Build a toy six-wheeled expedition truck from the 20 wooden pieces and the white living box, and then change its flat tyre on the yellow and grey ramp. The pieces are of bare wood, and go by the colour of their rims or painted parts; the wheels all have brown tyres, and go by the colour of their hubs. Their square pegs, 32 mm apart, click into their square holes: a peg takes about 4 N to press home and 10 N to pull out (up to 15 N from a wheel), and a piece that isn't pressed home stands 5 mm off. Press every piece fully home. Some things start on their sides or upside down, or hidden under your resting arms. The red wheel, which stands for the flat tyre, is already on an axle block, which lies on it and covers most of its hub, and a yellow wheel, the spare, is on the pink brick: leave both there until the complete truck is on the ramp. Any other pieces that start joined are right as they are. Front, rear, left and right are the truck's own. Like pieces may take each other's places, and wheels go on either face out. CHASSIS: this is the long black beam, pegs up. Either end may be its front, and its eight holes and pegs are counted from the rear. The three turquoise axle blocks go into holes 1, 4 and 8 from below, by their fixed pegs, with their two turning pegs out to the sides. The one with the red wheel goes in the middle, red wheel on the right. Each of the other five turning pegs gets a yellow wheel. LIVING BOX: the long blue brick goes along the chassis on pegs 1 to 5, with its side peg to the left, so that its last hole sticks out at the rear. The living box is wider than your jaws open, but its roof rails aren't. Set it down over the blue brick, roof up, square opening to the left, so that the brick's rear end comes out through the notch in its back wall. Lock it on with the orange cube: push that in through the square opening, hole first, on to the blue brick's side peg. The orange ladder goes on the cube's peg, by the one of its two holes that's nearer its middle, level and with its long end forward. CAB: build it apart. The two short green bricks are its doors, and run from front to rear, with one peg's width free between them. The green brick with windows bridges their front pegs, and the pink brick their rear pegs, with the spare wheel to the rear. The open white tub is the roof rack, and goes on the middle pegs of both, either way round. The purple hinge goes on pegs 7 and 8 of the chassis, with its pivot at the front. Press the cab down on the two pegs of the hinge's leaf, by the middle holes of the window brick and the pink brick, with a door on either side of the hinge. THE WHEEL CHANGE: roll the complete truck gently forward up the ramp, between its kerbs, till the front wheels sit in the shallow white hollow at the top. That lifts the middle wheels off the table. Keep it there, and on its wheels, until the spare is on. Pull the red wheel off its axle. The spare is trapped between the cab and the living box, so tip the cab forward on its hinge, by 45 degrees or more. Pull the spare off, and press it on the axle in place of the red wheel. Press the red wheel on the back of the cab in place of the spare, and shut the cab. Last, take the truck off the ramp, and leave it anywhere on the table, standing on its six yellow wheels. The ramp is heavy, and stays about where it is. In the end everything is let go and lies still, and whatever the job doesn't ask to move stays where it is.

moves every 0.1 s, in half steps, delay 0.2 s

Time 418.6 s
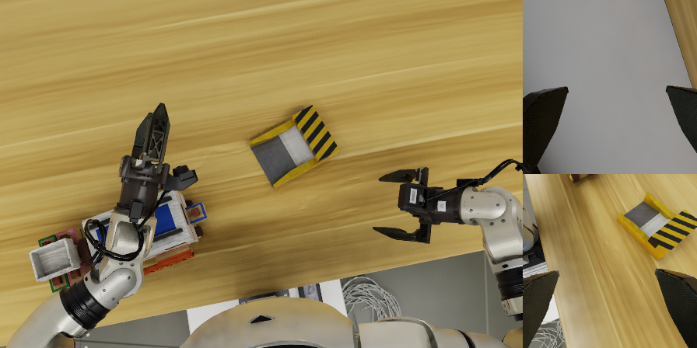C578 R548682279428568511514499599079e583638227 L459647306510496599457590507080e426650225

L425486510488470500500
L437482508492476500500
L438486506491476496500
L428492502485470495500
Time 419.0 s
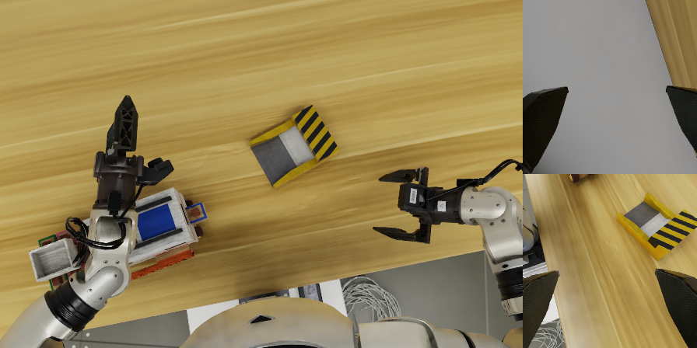C578 R548682279428568511514499599079e583638227 L449649306496507600457590492080e424647224

L419496497481464494500
L422500493479464492500e496490499
L429504488478466490500e498492500
L434506485478468490500
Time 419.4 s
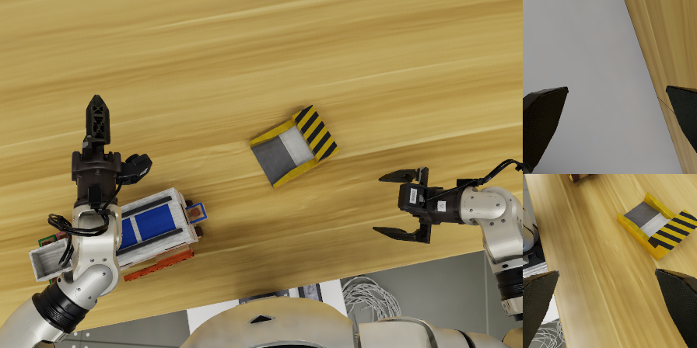C578 R548682279428568511514499599079e583638227 L438652305480522595463589472080e423644223

L445512479476470487500
L450514476476470487500
L461516472474472485500
L465518469474472485500
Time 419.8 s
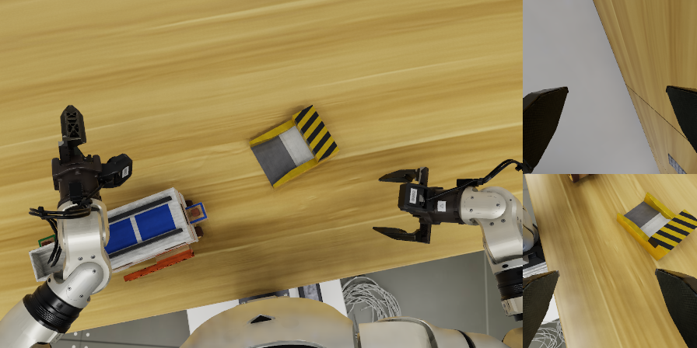C578 R548682279428568511514499599079e583638227 L428659300464544582479582447080e423643223

L476520467473474483500
L482522464473476483500
L491524462471478480500
L498524459471480480500
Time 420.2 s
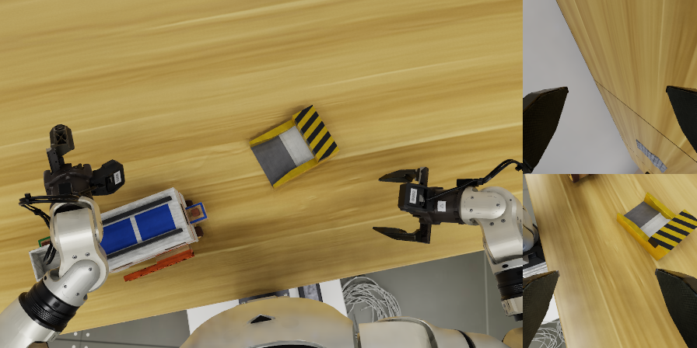C578 R548682279428568511514499599079e583638227 L424665294459562567494572430080e423641224

L504522458469482480500
L508522457469482480500
L513518454469484480500
L517518452469484480500
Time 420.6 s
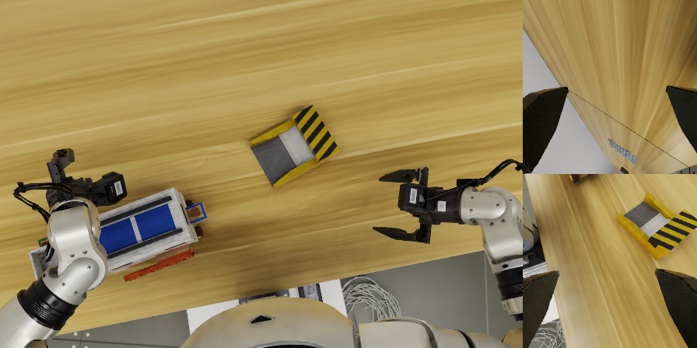C578 R548682279428568511514499599079e583638227 L425672283462582543512551415080e422640225

L522514451467484481500e497470514
L526510452467484481500e497458518
L526510450467486481500
L526512452471488482500
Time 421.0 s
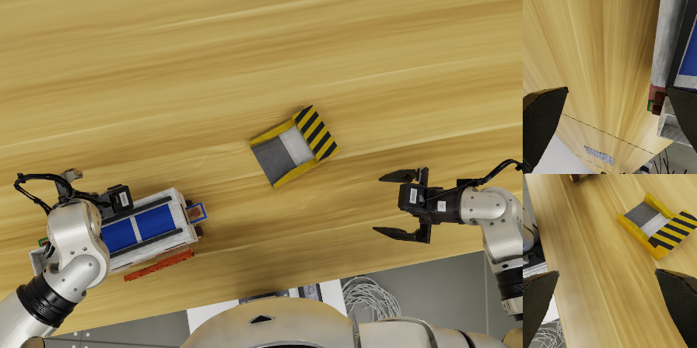C578 R548682279428568511514499599079e583638227 L429675275468592524523532408080e422637227

L520506461476490485500
L512500480487494491500
L509498487491494494500
L510494492493494495500
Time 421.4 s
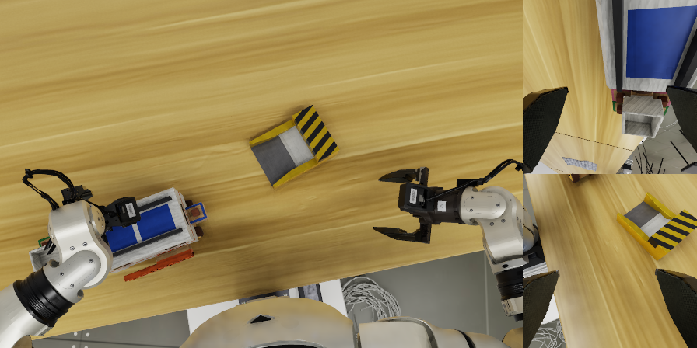C578 R548682279428568511514499599079e583638227 L433677267476597505531512406080e422631229

L508492491493494495500
L508494491493494495500
L507494495495496495500
L507492497497496495500
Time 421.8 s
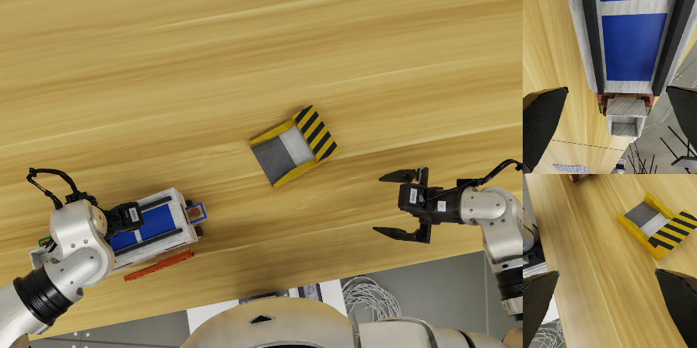C578 R548682279428568511514499599079e583638227 L435678263480598495534502406080e422629230

L507492497497496495500
L504490503
L501490506e501482504
L500490512e502482502
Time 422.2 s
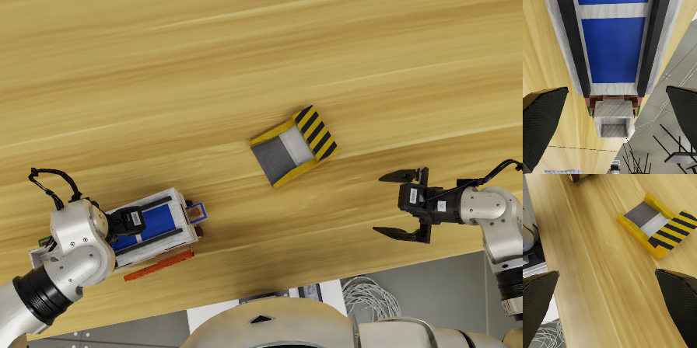C578 R548682279428568511514499599079e583638227 L437678260483598489535496407080e422628230

L500492510
L500494510
L499492514506500499500
L497490514506500501500
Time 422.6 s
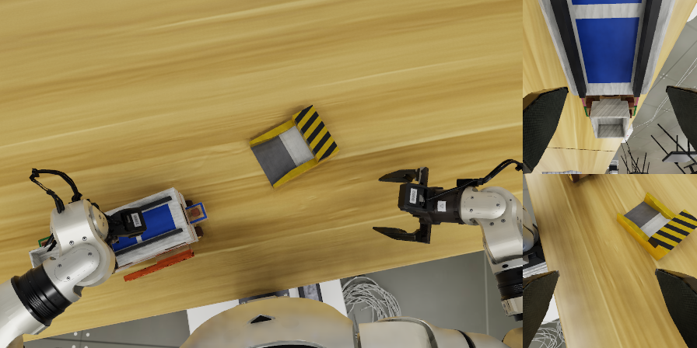C578 R548682279428568511514499599079e583638227 L437678260483598489536495407080e422626230

L498494510
L499496506
hold
hold
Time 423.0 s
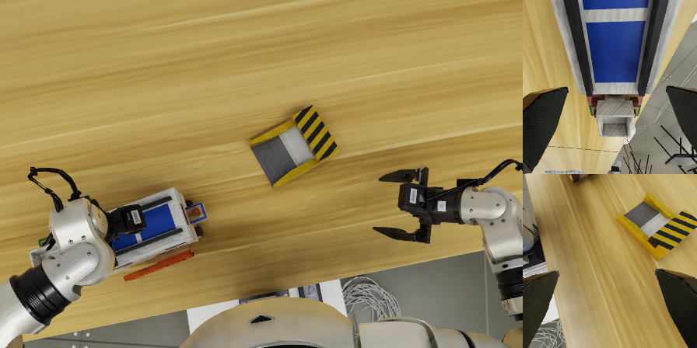C578 R548682279428568511514499599079e583638227 L437677261483598491535498406080e422626230

hold
hold
L498514500
L498524500
L498526502
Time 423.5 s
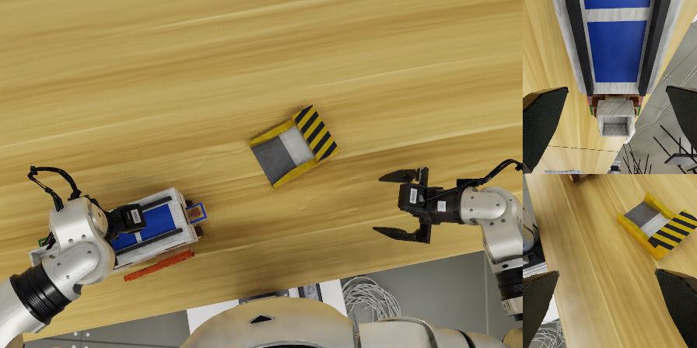C578 R548682279428568511514499599079e583638227 L437678261483598491535498406080e423626231

L497520504
L499516504502500502500
L500516502e503494507
L498516502e503492507
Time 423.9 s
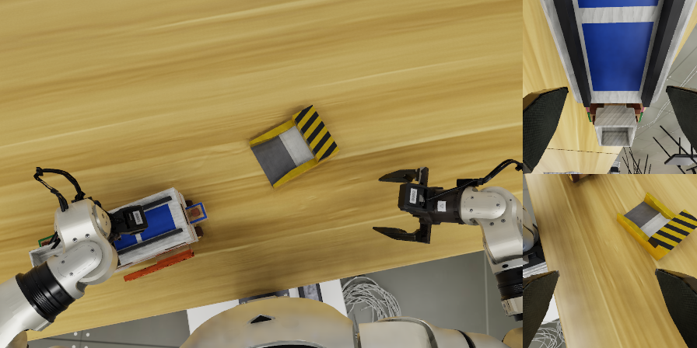C578 R548682279428568511514499599079e583638227 L437682261483598491535498407080e423628231

L500520492
L500518492
L501510496
L500504500
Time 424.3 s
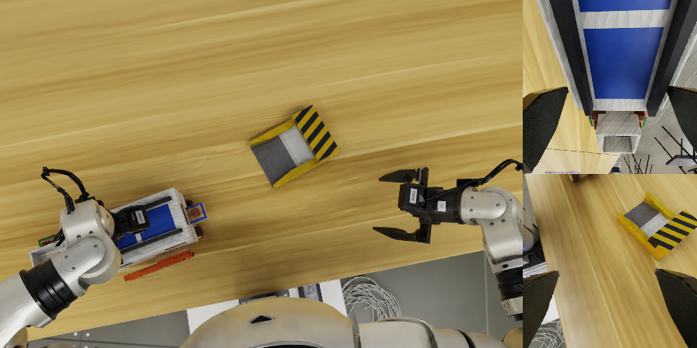C578 R548682279428568511514499599079e583638227 L436684262482598492535499406080e423628232

L500504500
L500504500
L500504500
L500504500
L500504500
L500504500
L500504498
L500504498
L500504500
L500504500
L500504498
L500504498500500500460
L500504500500500500460
L499504504502502500460
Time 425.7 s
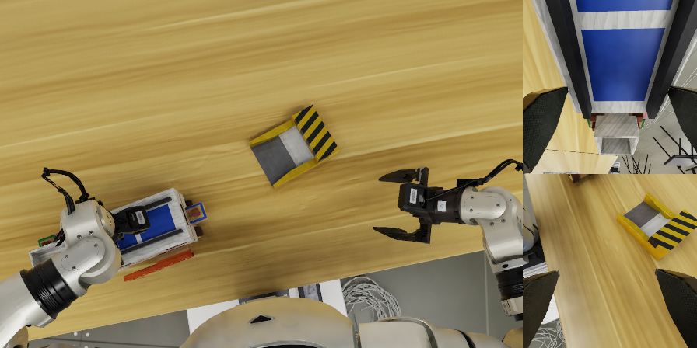C578 R548682279428568511514499599079e583638227 L437684261483598490537497407067e423628232

L500502502502500500460
L500502502502500500460
L500502502502502500460
hold
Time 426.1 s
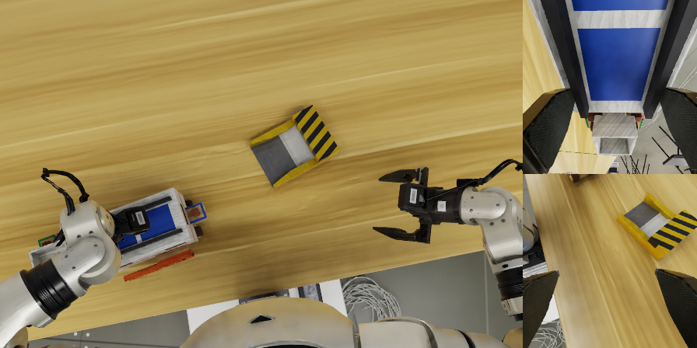C578 R548682279428568511514499599079e583638227 L436684261482598491537498407064e423628232

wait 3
L500474508504504501490
L500446512506506503490
L503442535515516507490
L507454556522526512490
L509466571528532515490
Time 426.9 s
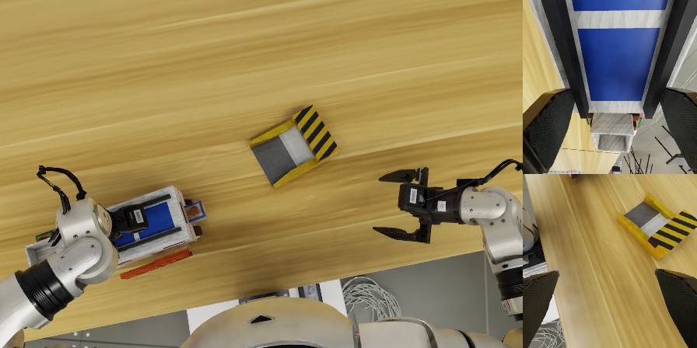C578 R548682279428568511514499599079e583638227 L437679263481598494533500406064e423626233

L507466579532534516490
L505466578533534517490e508480514
L507462583536536515490e508480514
L509460581534534515490
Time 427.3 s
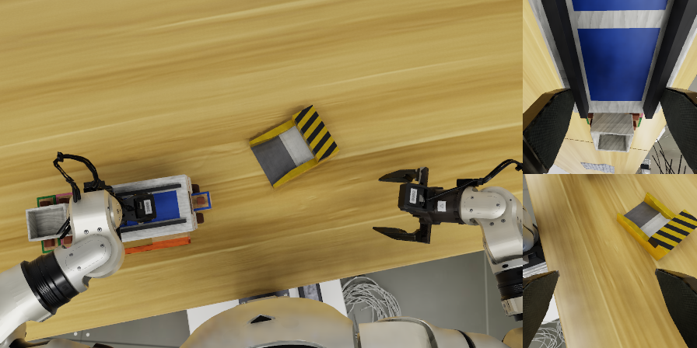C578 R548682279428568511514499599079e583638227 L439676272475596508514512402064e424624235

L514462576530534514490
L515456578534536515490
L514446586540538516490
L517442581540538516490
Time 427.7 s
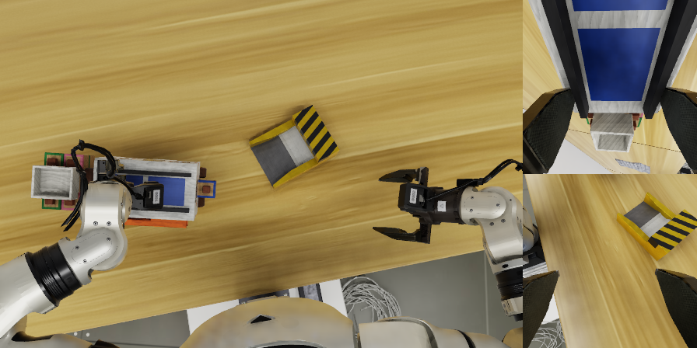C578 R548682279428568511514499599079e583638227 L441674282472593526492525403064e425622238

L519444573538538515490
L519444569538538515490
L519442569540540516490
L520438567540540516490
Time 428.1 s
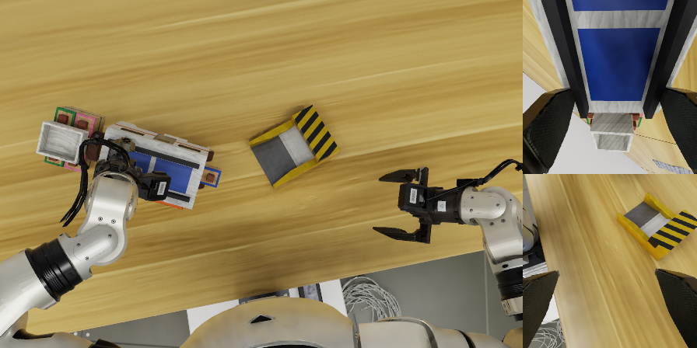C578 R548682279428568511514499599079e583638227 L444670292475585547466537414064e426622238

L522434567540540514490
L526432566538540513490
L530430565538540513490
L533428563538540513490
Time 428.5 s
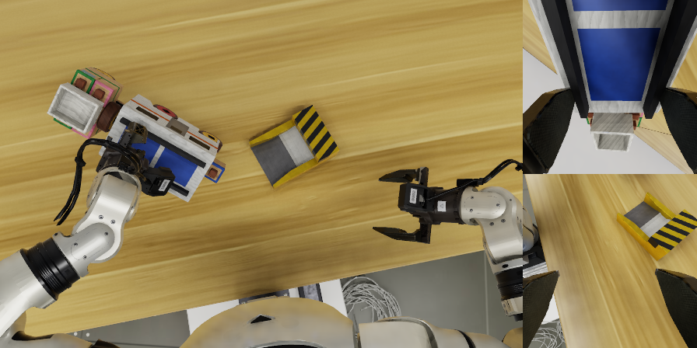C578 R548682279428568511514499599079e583638227 L448667300483577562444544430064e426621238

L535428560536542513490
L536428554534542513490
L537430550534542515490
L538434544532542514490
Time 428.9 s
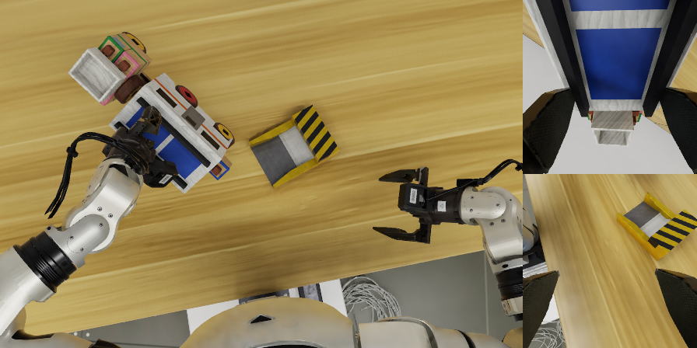C578 R548682279428568511514499599079e583638227 L453664306495569573425546452064e426621239

L537434542532542512490
L536436535530540512490
L537440531530540512490
L536442525528540512490
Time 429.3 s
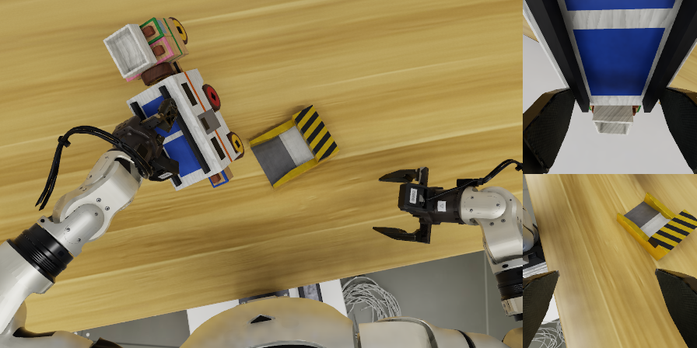C578 R548682279428568511514499599079e583638227 L458661310508564577413543474064e427620239

L535446521526542513490
L533448517524542513490
L532452514524540513490e503496505
L529456510522540512490e503498505
